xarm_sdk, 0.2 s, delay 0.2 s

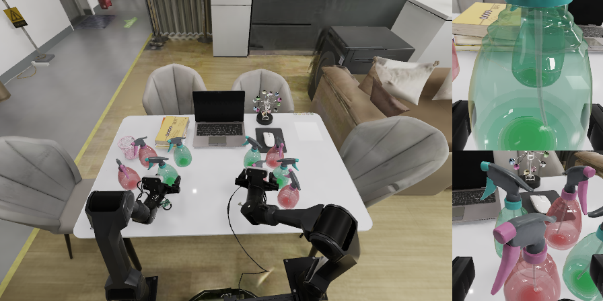R 362 -151 166, 91 -24 -33, -24 -97 4, 89. L 426 236 69, 94 -22 -27, -21 -98 7, 84. Camera -115 0 864, 66 -3 -75, -5 -100 0
right.set_servo_cartesian([361.9, -150.9, 165.5, 173.6, -70.5, -7.8])
right.set_gripper_position(842)
left.set_servo_cartesian([426.2, 236.3, 68.6, 166.4, -73.7, 1.1])
left.set_gripper_position(791)

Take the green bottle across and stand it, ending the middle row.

right.set_servo_cartesian([336.4, -104.2, 158.1, 179.9, -59.7, 10.1])
right.set_gripper_position(850)
left.set_servo_cartesian([388.1, 179.5, 74.8, 152.0, -72.2, 9.1])
left.set_gripper_position(621)
